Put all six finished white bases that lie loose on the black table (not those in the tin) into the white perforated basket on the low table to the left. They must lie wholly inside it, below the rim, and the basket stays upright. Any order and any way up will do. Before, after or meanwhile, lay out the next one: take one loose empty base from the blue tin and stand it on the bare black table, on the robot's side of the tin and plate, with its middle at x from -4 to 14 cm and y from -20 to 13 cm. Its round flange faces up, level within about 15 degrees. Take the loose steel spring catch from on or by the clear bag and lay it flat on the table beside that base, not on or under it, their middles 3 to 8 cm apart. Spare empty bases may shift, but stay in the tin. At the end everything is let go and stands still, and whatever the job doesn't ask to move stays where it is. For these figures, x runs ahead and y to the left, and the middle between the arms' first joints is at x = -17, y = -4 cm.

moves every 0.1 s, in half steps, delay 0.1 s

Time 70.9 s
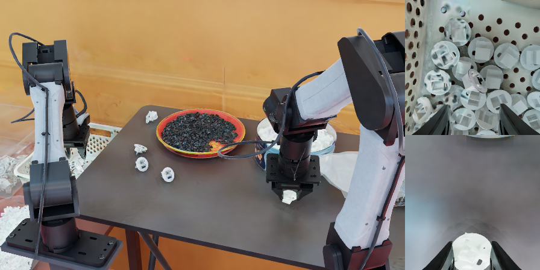C530 R544652451506595530599498488032 L407693551503597523600499491043

R501518494 L514398498508500499500
R501518494 L514390500510500501500
R501518494 L516384500510500501500
R501518494 L518386498510500501500
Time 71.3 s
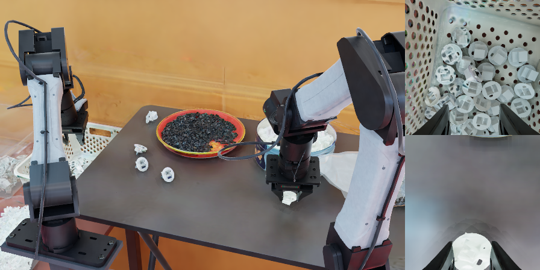C530 R544653451506595530599498488032 L408679551503597526600499492043

R501518494 L528384498512500500500
R501518494 L540386495510500501500
R501518494 L543398492508500501500
R501518494 L553404489510500501500
